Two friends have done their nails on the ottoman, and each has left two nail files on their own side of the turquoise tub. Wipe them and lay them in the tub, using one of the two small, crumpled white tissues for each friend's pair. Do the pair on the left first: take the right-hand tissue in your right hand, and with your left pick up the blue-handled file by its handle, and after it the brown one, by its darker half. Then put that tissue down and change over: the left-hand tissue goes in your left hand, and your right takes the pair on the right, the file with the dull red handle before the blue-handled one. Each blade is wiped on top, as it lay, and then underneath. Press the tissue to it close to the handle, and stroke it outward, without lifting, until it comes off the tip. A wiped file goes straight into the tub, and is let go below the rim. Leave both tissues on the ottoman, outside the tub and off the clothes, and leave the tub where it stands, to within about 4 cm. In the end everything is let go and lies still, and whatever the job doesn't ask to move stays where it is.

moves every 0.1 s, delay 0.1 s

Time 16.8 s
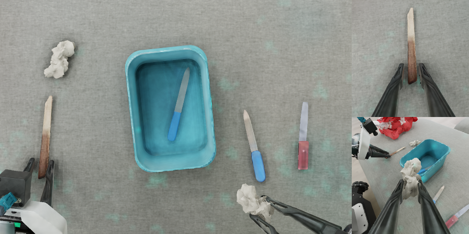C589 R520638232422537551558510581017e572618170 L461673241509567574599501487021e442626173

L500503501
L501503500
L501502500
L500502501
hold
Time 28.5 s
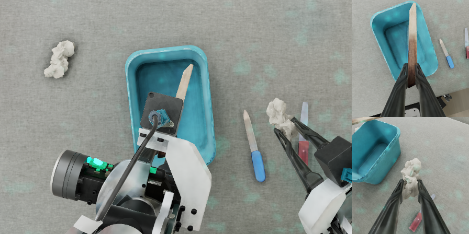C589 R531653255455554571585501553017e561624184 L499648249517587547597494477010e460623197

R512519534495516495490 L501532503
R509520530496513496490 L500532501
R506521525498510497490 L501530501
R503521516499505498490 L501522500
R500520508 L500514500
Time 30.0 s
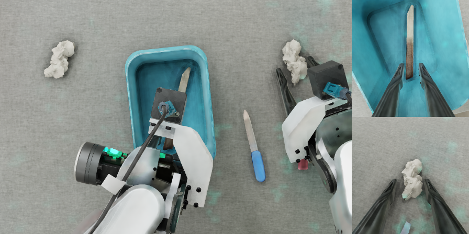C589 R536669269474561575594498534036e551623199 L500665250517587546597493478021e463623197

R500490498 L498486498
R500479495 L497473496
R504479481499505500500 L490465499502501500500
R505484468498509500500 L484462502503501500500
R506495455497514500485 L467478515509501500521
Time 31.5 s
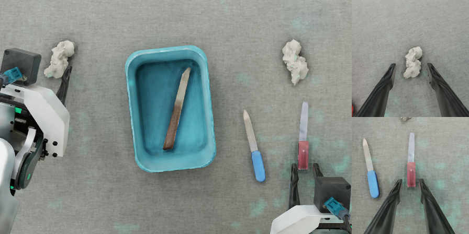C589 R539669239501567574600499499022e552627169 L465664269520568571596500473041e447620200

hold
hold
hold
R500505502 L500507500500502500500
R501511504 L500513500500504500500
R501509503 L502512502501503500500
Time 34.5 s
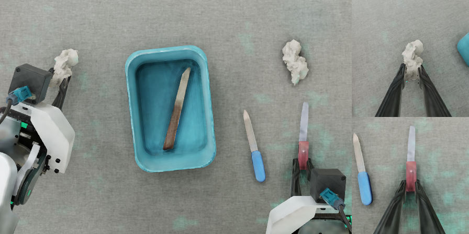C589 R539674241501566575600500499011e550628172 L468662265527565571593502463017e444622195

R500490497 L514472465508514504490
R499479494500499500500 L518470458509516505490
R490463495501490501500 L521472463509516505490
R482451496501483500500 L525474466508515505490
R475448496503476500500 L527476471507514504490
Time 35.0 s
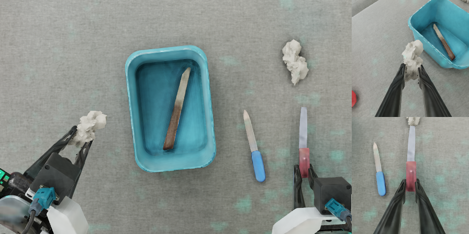C589 R535660239492567574599500511011e555626169 L479646245542556571578518440017e435622182

R470450496503471502500 L529478474507513503490
R462460495503463502500 L530480477508513504490
R456467495505457502500 L531480478507513504490
R464477496504465501500 L527482482506511502490
R474484498503475501500 L522485486505508502490
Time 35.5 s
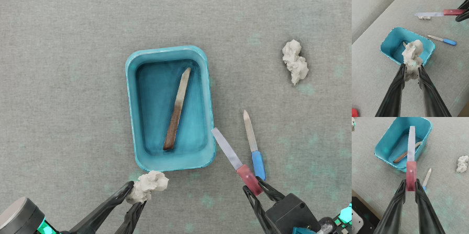C589 R518643236450563559576501564011e563624174 L493637234554551567563529428017e434622180

R487492499502487501500 L512492492503504501490
R497497501502497500500 L503497498
hold
hold
hold
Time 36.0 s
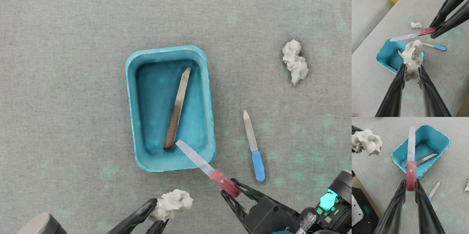C589 R513640236440562551565500576011e564623179 L497634231557549566559532426017e437623182

hold
L505500509500501501490
L511501517
L514502519501501500490
L515504518
L510504510
L503503503
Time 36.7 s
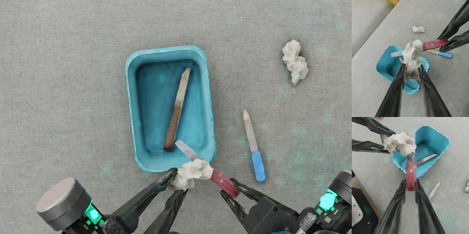C589 R513640236440562551565499576011e564623179 L503635239557549566557533425017e442624187

L500504500
L500505500
L499504501
L498502501
L493502505
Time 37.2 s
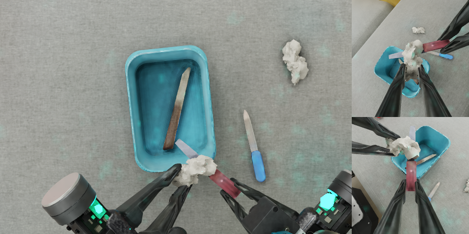C589 R513640236440562551565499576011e564623179 L503637239558549566557533425017e442624187

L489503509
L487504510
L488504510
L488504510
L488505510
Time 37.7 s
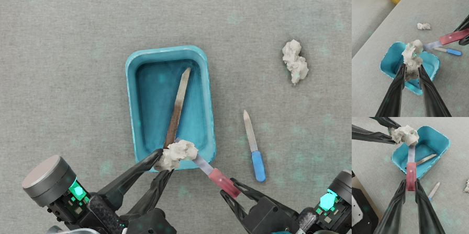C589 R513640236440562551565499576011e564623179 L498638243558549565557533425017e439623188

L488505510
L488504510
L489508510494501494490
L490512510489501487490
L500514501490499488490
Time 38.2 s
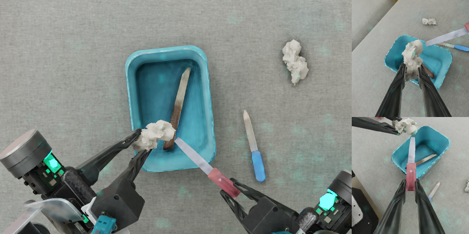C589 R513640236440562551565499576011e564623179 L493641248562549561558524422017e438622189

L511516492493499492490
L523509482492500491490
L527500479491500490490
L524496480493501491490
L520497484494501493490
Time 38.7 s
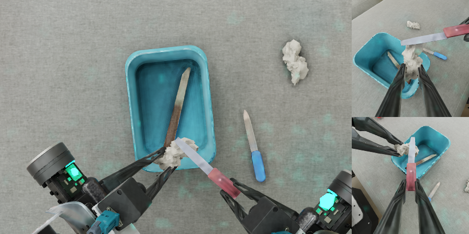C589 R513640236440562551565499576011e564623179 L501645241570546554561500421017e442624186

L511499491496500496490
L504499497
hold
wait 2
L500497501501501500490
L499494502501502500490
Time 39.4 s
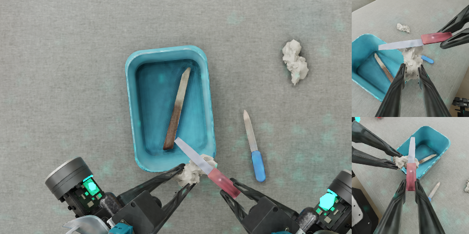C589 R513640236440562551565499576011e564623179 L504644238572545553561495421017e443625185

L499494502
L499495501
L499496501
L498497502
L494497506
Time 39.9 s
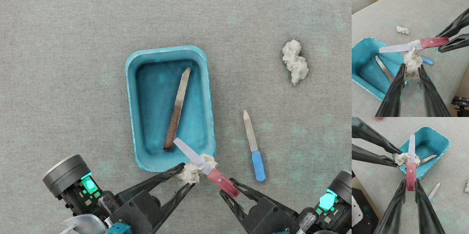C589 R513640236440561551565500576011e564623179 L504642239573545552560495420017e442625186

L490497509
L488496510
L488495510
L488494510
L489494510
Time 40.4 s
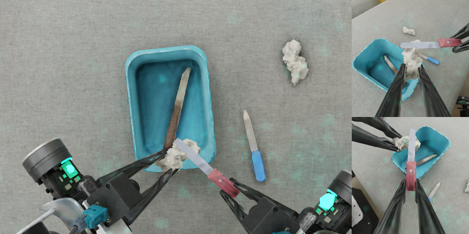C589 R513640236440562551565500576011e564623179 L499640243573545552560495420017e440624187

L489495510
L488495510
L480497500
L472499490
L470502476
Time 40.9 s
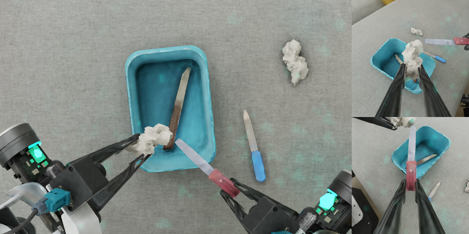C589 R513640236440562551565500576011e564623179 L491638245573544552560496420017e435621187

L471502468
L476503469
L480503474
L489502486
L496501496
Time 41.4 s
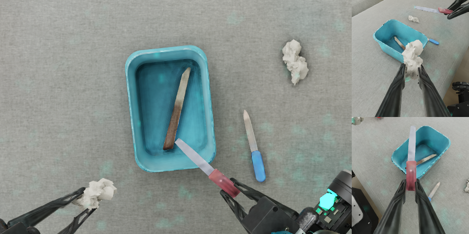C589 R513640236440562551565500576011e563624180 L479639232573545552560496420017e424616175

hold
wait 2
R490502510494508497500
R480504520488516494500
R470504528484522493500
R466505532482526492500
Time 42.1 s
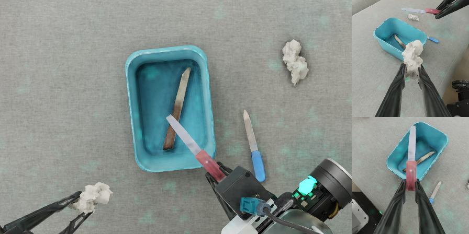C589 R508642242454572552577504564011e556626186 L479639232573545552560496420017e423615174

R472515525487519494500
R481526517491511496500
R492534509495506498500e492496509
R497534504e500498504
R502535502
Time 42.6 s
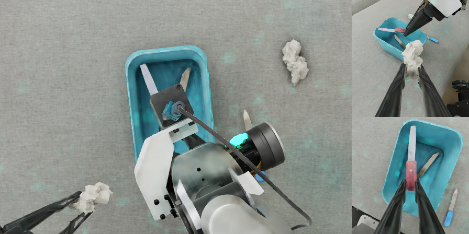C589 R499655252472583548591507541011e539625197 L479639232573545552560496420017e423615174

R500535501
R499526499
R500516499
R499507500500500500511
R499501500500500500511e504498506
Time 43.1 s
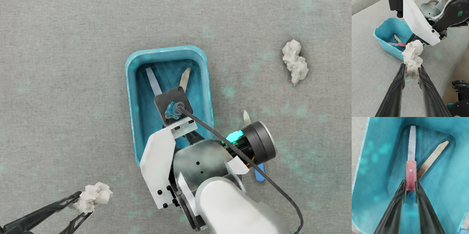C589 R499667252473584547591506541013e537625197 L479638232573545552560496420017e423615174

R499499500500500500507e505498505
hold
hold
hold
hold
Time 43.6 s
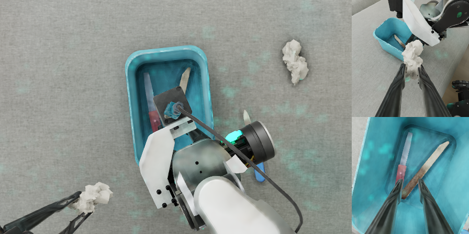C589 R499667252473584547591506541021e538624199 L479638232573545552560496420017e423615174

hold
hold
R502487499
R503474497
R508465493
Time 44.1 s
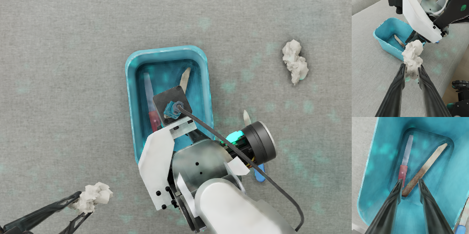C589 R499663252473584547591507541021e540625198 L479638232573545552560496420017e423615174

R511461490502501500500
R529477482509506500500
R545495473514511500500
R548513470513512499500
R544521472513511500500
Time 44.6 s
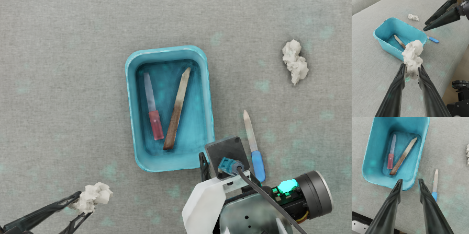C589 R513651243478576562595501532021e553626188 L479638232573545552560496420017e423615174

R535532478509508499500e509498453
R527540484506506499500e496500466
R514536494502504500500
R505530501
R500514505
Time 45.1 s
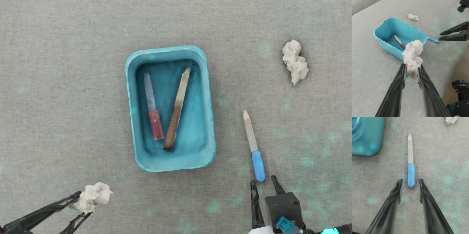C589 R526668236487567573598497520021e557626171 L479638232573545552560496420017e423615174

R500504502
hold
hold
hold
R499505501
R499510503501500500500
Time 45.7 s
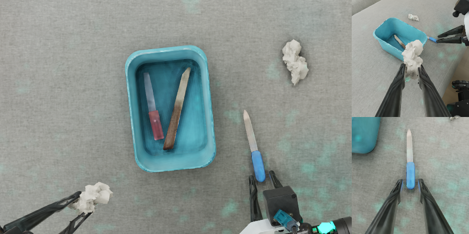C589 R526670237487567573598497520021e555627173 L479638232573545552560496420017e423615174

R500508503
R500505502
R500503501
R500502501
R500502501
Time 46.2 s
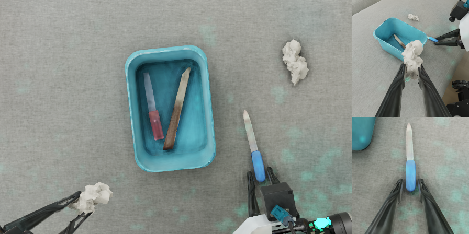C589 R526673237487567574598497520021e553627174 L479638232573545552560496420017e423615174

hold
R500501501
R500501501
R499501501
R499501501
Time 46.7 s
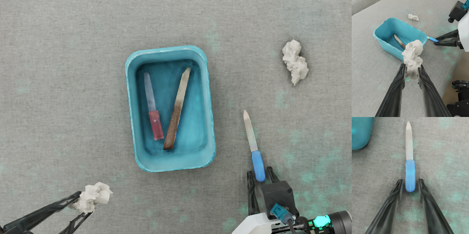C589 R526674238487567574598497520021e553627174 L479638232573545552560496420017e423615174

hold
hold
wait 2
R500501500
R500502499
hold
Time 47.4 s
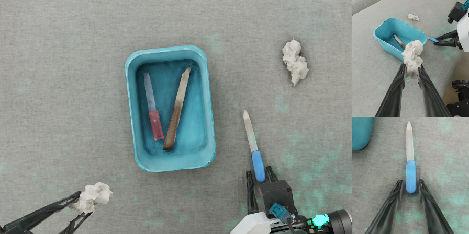C589 R526674238487566574598497520021e553628174 L479638232573545552560496420017e423615174

hold
hold
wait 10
R501501499500500500489
R501501499500500500489
R501501499499501500493
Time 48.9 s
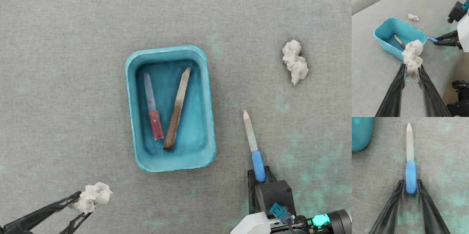C589 R526674238487565574598497520012e553627174 L479638232573545552560496420017e423615174

R501501498
R500488495499499500500
R500475492
R495454496502491501500 L511497499504500505490
R489441499502483502500 L523493499509499511490
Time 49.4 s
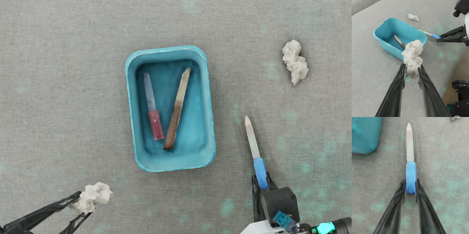C589 R525667236484567573597498523012e556626173 L479638232572546553560498420017e424616175

R481438500503471502500 L532490498511499513490
R475440500504462503500 L534489498512499514490
R478458501504465503500 L532489498511500513490
R481474502504471503500 L529490499510500511490
R490488502502484501500 L516494500506500505490
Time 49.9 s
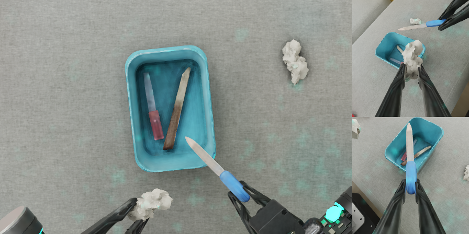C589 R514641236444562555571501571012e568621180 L494634231559550563558529424017e433622178

R498496502501496500500 L506497499
hold
hold
hold
L506501508500500501490
L511501517
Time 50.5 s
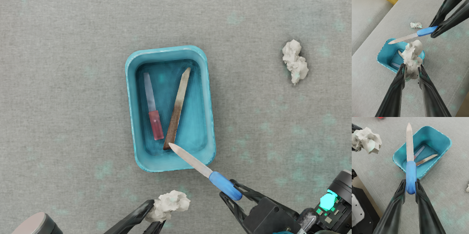C589 R513640236440562550564501577012e569620183 L497633232557550565557533425017e437624181

L514502519500501501490
L515504518
L509505510
L503504503
L500504500
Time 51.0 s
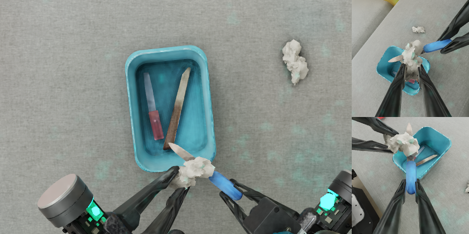C589 R513639236439562550564501577012e569620183 L502635238557550565556533424017e443625187

L500505500
L499503501
L498502501
L494502504
L490503508
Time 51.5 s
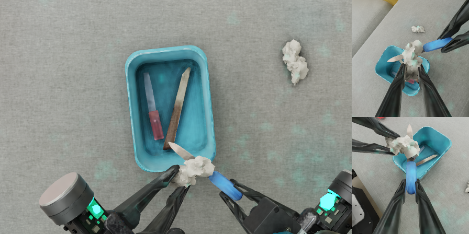C589 R513639236439562550564501577012e569620183 L502636239558550564556533424017e442624187

L488503509
L489503509
L489504509
L489504509
L489505508
